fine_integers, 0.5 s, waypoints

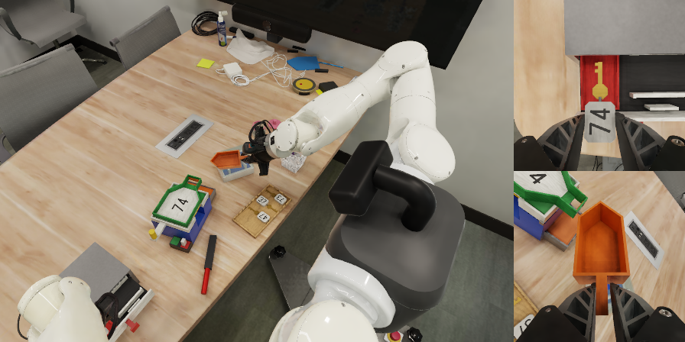R 425 -216 195, 68 2 -74, 57 -65 51, 10. L 430 381 141, 17 -1 -99, -1 -100 0, 29. Camera 31 322 956, 34 -52 -78, -83 -56 1
42458,-21649,19526,24360,11280,9593,989,42981,38089,14129,31247,-193,2673,2912

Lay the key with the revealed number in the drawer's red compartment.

39301,-15375,16255,29399,5183,10487,0,43025,38096,14175,31253,-166,2672,0
